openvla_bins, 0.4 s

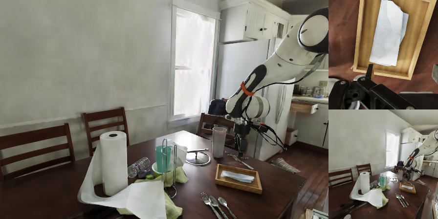R 392 231 918, -3 97 23, -19 22 -96, 84. Camera 584, 1 -98 -22

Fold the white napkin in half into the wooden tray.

128 128 128 127 130 129 255
